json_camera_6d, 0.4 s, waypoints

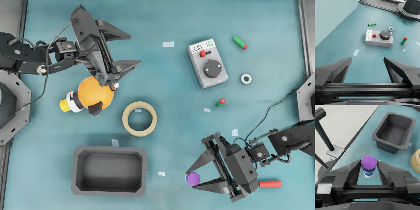R 90 173 651, -82 47 34, -43 -88 17, 31. L -66 -134 666, 84 -21 50, 38 89 -25, 67. Camera 781, 2 -20 -98
{"right": {"position": [0.090, 0.173, 0.651], "rotation": [-0.381, 0.007, -0.925, -0.433, -0.885, 0.172], "gripper": 0.031}, "left": {"position": [-0.066, -0.134, 0.666], "rotation": [0.393, -0.402, -0.827, 0.380, 0.890, -0.252], "gripper": 0.067}}

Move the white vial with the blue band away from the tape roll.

{"right": {"position": [0.095, 0.180, 0.674], "rotation": [-0.395, 0.018, -0.918, -0.445, -0.878, 0.175], "gripper": 0.000}, "left": {"position": [-0.066, -0.134, 0.665], "rotation": [0.392, -0.401, -0.828, 0.379, 0.890, -0.252], "gripper": 0.067}}
